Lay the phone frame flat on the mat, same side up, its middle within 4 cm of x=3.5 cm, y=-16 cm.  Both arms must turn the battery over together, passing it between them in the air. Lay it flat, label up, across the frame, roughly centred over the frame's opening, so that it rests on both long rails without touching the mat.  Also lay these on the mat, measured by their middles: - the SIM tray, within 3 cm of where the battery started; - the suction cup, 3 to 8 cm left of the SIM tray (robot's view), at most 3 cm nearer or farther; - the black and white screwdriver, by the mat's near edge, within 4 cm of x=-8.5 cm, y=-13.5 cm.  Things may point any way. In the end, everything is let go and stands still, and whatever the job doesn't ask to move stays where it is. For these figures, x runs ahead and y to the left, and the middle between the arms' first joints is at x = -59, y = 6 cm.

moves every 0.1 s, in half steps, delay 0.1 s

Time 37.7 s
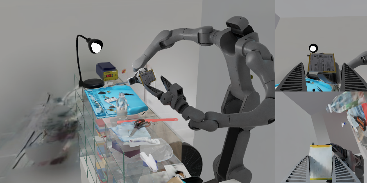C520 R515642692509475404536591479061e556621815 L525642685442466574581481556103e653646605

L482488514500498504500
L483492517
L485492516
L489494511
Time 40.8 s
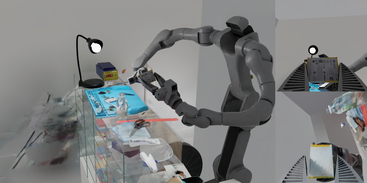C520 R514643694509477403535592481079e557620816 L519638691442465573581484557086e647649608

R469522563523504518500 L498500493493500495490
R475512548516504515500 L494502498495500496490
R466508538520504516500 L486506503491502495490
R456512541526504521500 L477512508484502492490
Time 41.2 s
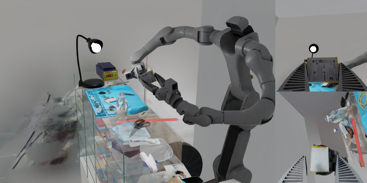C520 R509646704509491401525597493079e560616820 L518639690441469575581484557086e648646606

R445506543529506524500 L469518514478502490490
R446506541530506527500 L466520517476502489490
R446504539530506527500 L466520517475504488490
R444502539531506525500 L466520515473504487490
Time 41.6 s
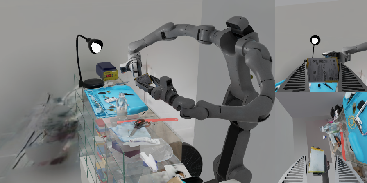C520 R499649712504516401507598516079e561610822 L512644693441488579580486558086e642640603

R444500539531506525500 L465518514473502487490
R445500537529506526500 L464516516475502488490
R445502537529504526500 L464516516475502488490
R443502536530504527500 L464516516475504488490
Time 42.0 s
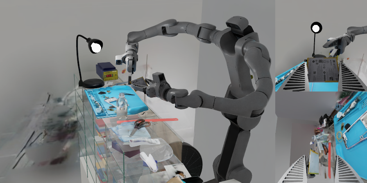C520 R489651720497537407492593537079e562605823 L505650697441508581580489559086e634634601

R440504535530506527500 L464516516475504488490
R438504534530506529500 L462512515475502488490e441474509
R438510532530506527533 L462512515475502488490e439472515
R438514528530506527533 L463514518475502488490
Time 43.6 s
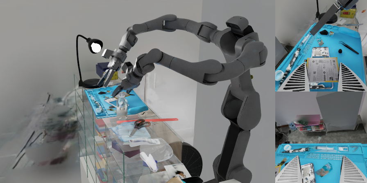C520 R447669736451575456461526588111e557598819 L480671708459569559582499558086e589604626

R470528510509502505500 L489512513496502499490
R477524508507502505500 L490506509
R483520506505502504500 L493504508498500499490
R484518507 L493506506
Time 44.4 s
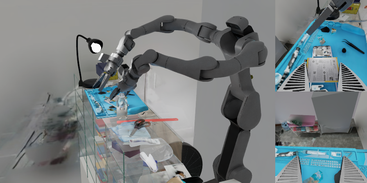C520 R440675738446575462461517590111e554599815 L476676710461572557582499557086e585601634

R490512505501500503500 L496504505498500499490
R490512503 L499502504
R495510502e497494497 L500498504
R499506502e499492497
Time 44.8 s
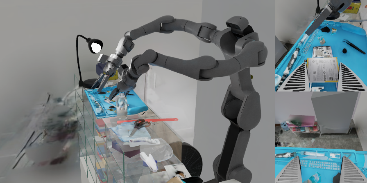C520 R439678740446576463461516591111e553599815 L475676710461572557582500557086e584601635

R495490496
R496490494
R497498497
R497498497
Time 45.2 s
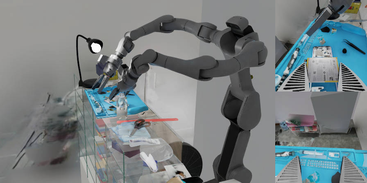C520 R438677739446575463461516591111e553598815 L476676710461573557582500557086e584601635

hold
hold
hold
L499510504
L498518506
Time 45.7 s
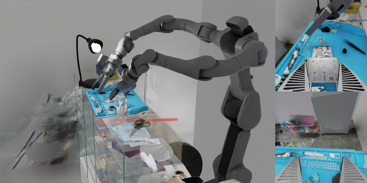C520 R438676739445575463461516591111e553598814 L475676710461573556582500557086e584601635

R498508484503494499500 L498524510501500503490
R495516468503490499500 L498522510
R499518476503492499500 L500514506
R498518482503492499500 L499508502
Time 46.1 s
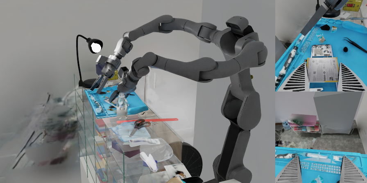C520 R437678734447575461457517589111e551598812 L475680712460572556582500557086e584604636

R496514481502492501500 L497508501
R496514481502492501500 L497508501
R496510483502494501500 L497508501
R495506490 L499506502
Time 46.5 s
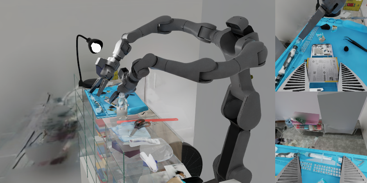C520 R436680731449576458453516587111e549598809 L475682712460572557582500557086e584605636

R498508495 L499506502
R500510500 L499506502
R499508502 L499506502
R499508502 L497506501
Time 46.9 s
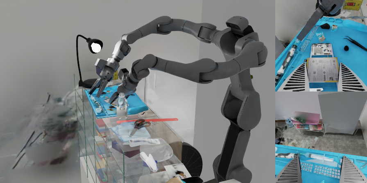C520 R436681730449576458453516587111e548599808 L475683712460572557582500557086e584605636

R499510502 L497504501
R499510502 L499504502499500502514
R499508502 L499502502499500502514
R499508504 L500502500500500500511
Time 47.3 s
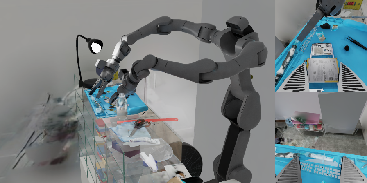C520 R436682730449575458453516587111e548599808 L475683712460572556582501557097e584605636

R499506504
R500506504
R501504503
R501504503
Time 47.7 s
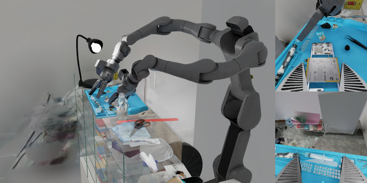C520 R436682730449575458453516587111e548599808 L475683712460572556582501558098e584605636

R501504503
R500504504
R500504504
R501504503
hold
R498502499501506498500 L505480498
R494502498501514498500 L508460495
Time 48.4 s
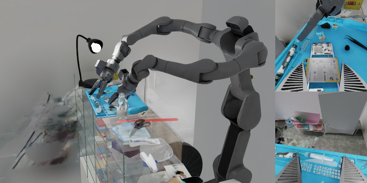C520 R436683730449575459453516587111e548599808 L475683712460572556582501557098e584605635

R493502495500516500500 L528452483498504499500
R495502496500516500500 L547454473494510498500
R498502495500512500500 L543464472494508500500
R498502495500510500500 L545474468492510499500
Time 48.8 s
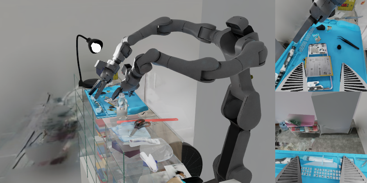C520 R434683730445575465462515591111e548600807 L482675709463574556585502553098e587601630

R498502495501510498500 L559482465491514496500
R498502495499512497500 L561482457490516498500
R500502494498508499500 L536486467494508500500
R500502496500508500500 L534488466492510499500
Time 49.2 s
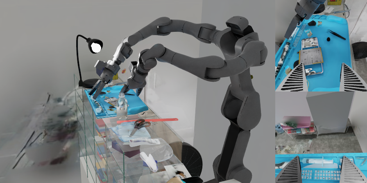C520 R433683729442576469469515594111e547600806 L493672703469578555589504544098e591597622

R500502496501510498500 L550488459488516498500
R498502493499512497500 L555482452487518499500
R500502494498506499500 L532484467493510502500e520486476
R500502494500506500500 L528490461491512501500
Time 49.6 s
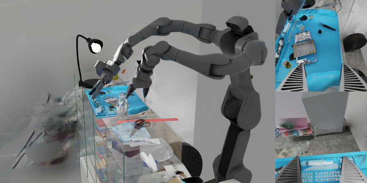C520 R433683729440576473476516596111e547600805 L503670696476582552594506534098e596592617

R500502496500510500500 L541494449488518498500
R498502495498512499500 L539490442485520499500
R500500494498508499500 L531492437485522501460
R502500494 L526496433485524499460
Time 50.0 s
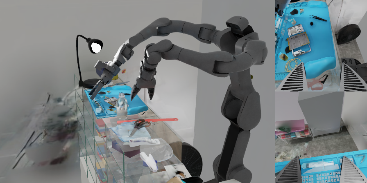C520 R432683729439575477482515597111e546601804 L511670687484587547598506521089e598588615

R502500494 L517496440487520499460e508454501
R501496496 L513498439487520499470e506452507
R500494496 L509488433487522501478
R500494496 L508492439487520501500
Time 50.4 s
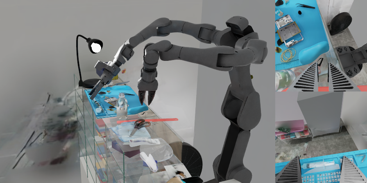C520 R432683729438575477482515597111e546601804 L516672674494591540600505505024e599581616

R501490496 L513500439487520499500
R501488498 L513500432485522499500
R501486498 L506486445489520502500
R499484497 L505488448489520502500
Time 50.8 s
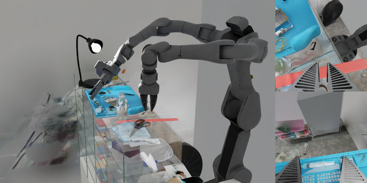C520 R432682729439576477483515597111e546600804 L520674659501595530599503488022e599574619

R500482496 L509500448489520500500e492464533
R500482496 L506498455491516501500
R499484504 L498500471495510502500
R501488509500498500500e503506508 L500516477496506500500e492494514
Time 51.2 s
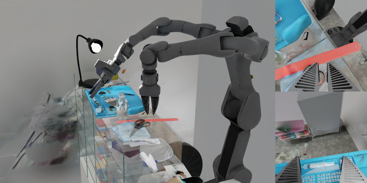C520 R432680729439576477483515597111e546600804 L522675649504597524597501477022e598569623

R501488509e503508508 L503522480e492494516
R503502510 L495502496
R501504513 L495494502
R499500515 L496496505
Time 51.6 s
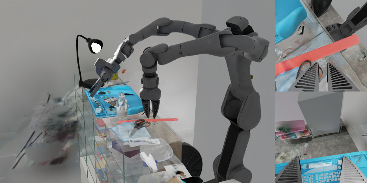C520 R432679730439576477482515597111e547601805 L523679646506597522597500475022e597568625

R499500515 L498498506e494486521
R499498513 L498498506e493482525
R500498511 L490486505
R500500511 L497496501
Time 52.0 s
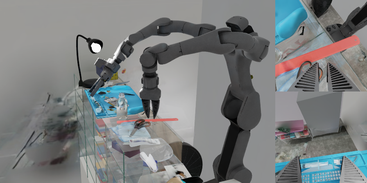C520 R432680734439576477482515597111e548601807 L522678647505597522597501475022e596566628

R501500509 L501504496
R502500507 L501504496e491490522
Le491488522
R500496500 L494492504
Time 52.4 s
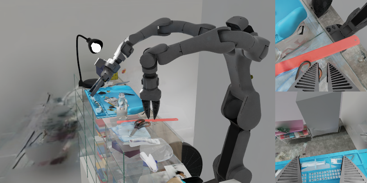C520 R432680735439576477482515597111e548601807 L523679646506597522597500475022e596565629

R501496498
R501496498
R498496499
hold
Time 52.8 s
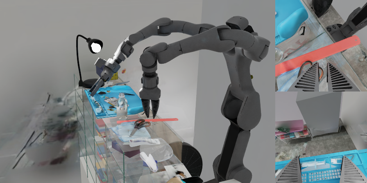C520 R432680735439576477482515597111e548601808 L523678647505597522597501475022e595564630

hold
hold
hold
R500504500498498499500
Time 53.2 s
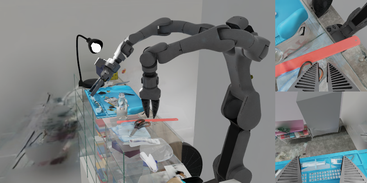C520 R432680735439576477482515597111e548601808 L523678647505597522597501475022e595564630

R500508500
R499512502
R501516503
R500514504
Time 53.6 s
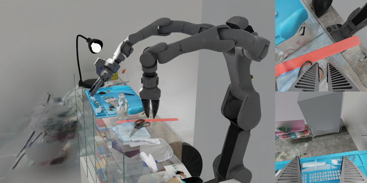C520 R431680735439575475481516597111e548601808 L523678647505597522597501475022e595564630

R498510506
R498508506
R500510504
R499510502
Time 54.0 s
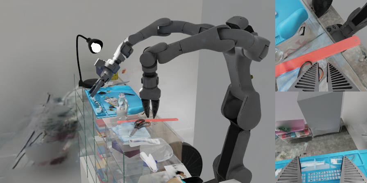C520 R431681735439576475481516597111e548602808 L523678647505597522597501475022e595564630

R499508502
R500508500
R500508500
R501508498
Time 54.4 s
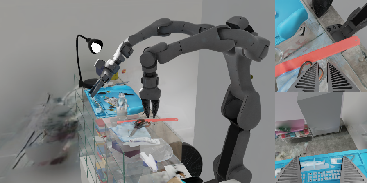C520 R431682735439576475481516597111e548602808 L523678647505597522597501475022e595564630

R501508498
R502508501
R502508501
R502508501
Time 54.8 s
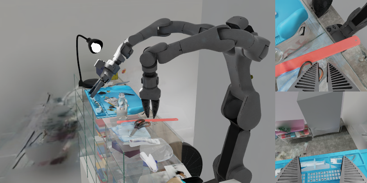C520 R431682735439575475481516597111e548602807 L523678647505597522597501475022e595564630

R501506503
R502506501
R502504501
R502504501
R502504501
R503502499
R506502496
R507502494
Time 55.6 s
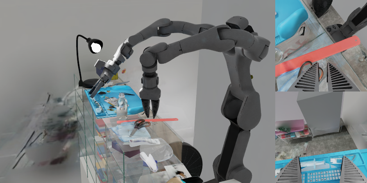C520 R431683735439575475481516597111e548602807 L523678647505597522597501475022e595564630

R507500492
R505500493
R505500493
R505500493
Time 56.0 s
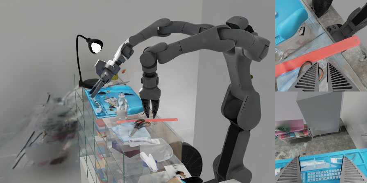C520 R432683735439575476481515597112e548602808 L523678647505597522597501475022e595564630

R505500493
R505500493
R505500493
R505500493
R505500493
R503498493
R501496492
R503494493
R503492493
R503490493
R503488493
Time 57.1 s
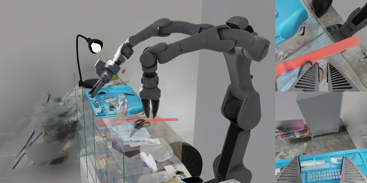C520 R432683735439576476481515597112e548602807 L523678647505597522597501475022e595564630

R501486492
R501484492
R501484492
R502482490
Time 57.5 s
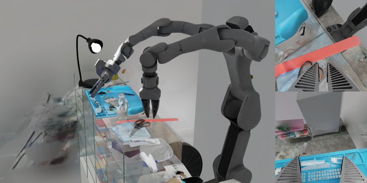C520 R432682735439576476481515597112e548602807 L523678647505597522597501475022e595564630

R502482490
R500482489
R499486491
R501488492
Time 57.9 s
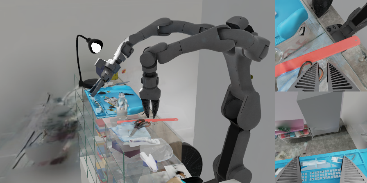C520 R432681735439576476481515597112e548601807 L523678647505597522597501475022e595564630

R501488492
R499488491
R500492494
R500494496
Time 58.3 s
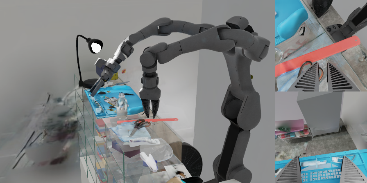C520 R432680734439576476481516597112e548601807 L523678647505597522597501475022e595564630

R500494496
R500496496
R500496496
R500498496
R500502496
R500506496
R502506494
R506506496
R508506495
R510506495
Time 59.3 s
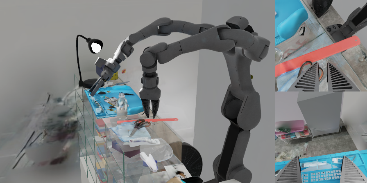C520 R432679734439575476482516597112e548601807 L523678647505597522597501475022e595564630

R508506495
R507506494
R504504495
R504504495
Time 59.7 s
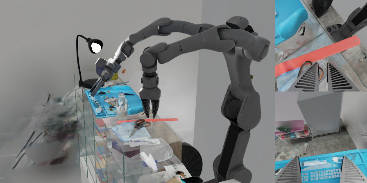C520 R433680734439575476482516597112e548601808 L523678647505597522597501475022e595564630

R504504495
R504504495
R504504495
R504504495
R507506494
R508506495
R511506494
R511506494
R509504493
R509504493
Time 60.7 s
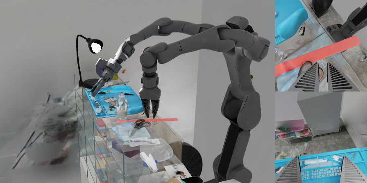C520 R434680734439575476482516597113e549601809 L523678647505597522597501475022e595564630

R509504493
R510506491
R509506493
R511506494
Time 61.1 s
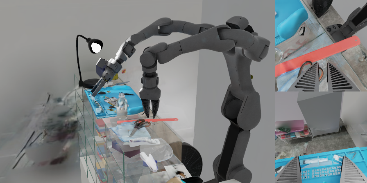C520 R434680734439575476482516597113e549601809 L523678647505597522597501475022e595564630

R511506494
R508506495
R506506496
R506506496
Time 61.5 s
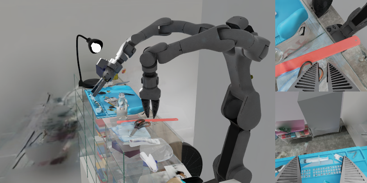C520 R435680733439575476481516597113e549601810 L523678647505597522597501475022e595564630

R506506496
R506506496
R506506496
R505506498
R506506502
R506506507
R505504510
R503502514
R501484515502498501500
R499468515502496501500
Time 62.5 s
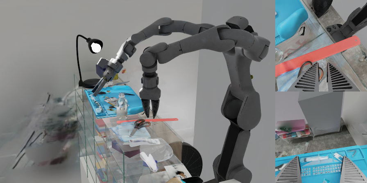C520 R436679734440576475481517597112e550601811 L523678647505597522597501475022e595564630

R494474517501486503500
R488488521499476504500
R487502527498470506460
R488508532500468506460
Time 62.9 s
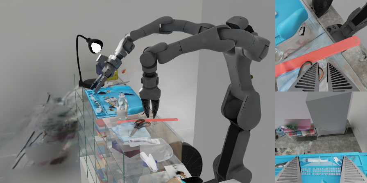C520 R435675735442573464464518592092e551600812 L523678647505597522597501475022e595564630

R490510532500466504460
R488514532500466504461
R489520530500468504470e492524488
R489524528499472504494e489528483
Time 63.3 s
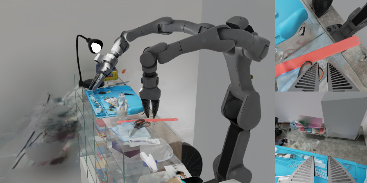C520 R432674739450570449441516579025e551601812 L523678647505597522597501475022e595564630

R495528524499480502500
R495524519501484503500
R494518515501486503500
R495520518501486503500
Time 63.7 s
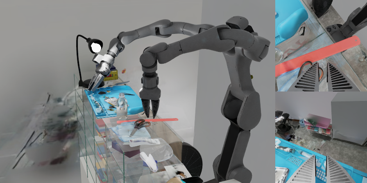C520 R431676741456568442432517572027e549605809 L523678647505597522597501475022e595564630

R496520516503486503500
R497518514504492501500
R498516512502492501500
R497516514502488501500
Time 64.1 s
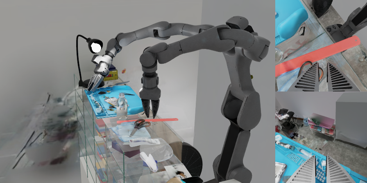C520 R430677743460567438426516565027e547607804 L523678647505597522597501475022e595564630

R497518514504492501500
R499518508
R502514507
R502514507
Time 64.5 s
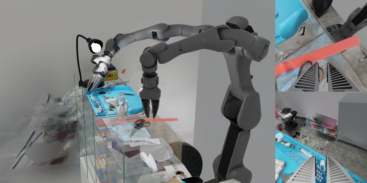C520 R430678744462567437424516563027e545609801 L523678647505597522597501475022e595564630

R501514509
R501514509
R500508506
R500504504
hold
